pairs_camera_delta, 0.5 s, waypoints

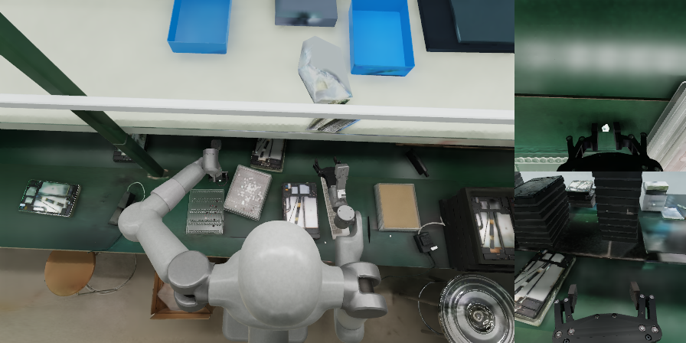R 284 -41 1149, -11 -82 57, 99 -12 2, 71. L -179 39 1323, 0 30 95, 100 -5 1, 20. Camera 1282, -1 -30 -95

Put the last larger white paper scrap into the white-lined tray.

L: position x=+0 y=+0 z=+2 grip=-14
